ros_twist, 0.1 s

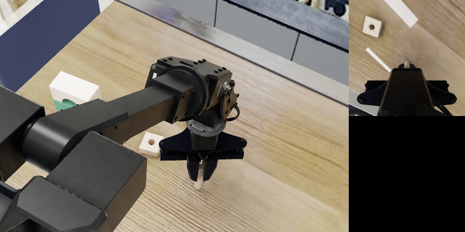R 277 6 52, -6 -1 -100, 55 -83 -3, 8. Camera 5 -121 584, 50 30 -81, 52 -86 0

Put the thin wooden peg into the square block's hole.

twist: {linear: {x: -0.007, y: 0.161, z: 0.095}, angular: {x: -0.22, y: 0.38, z: -0.01}}
gripper: {position: 0.000}
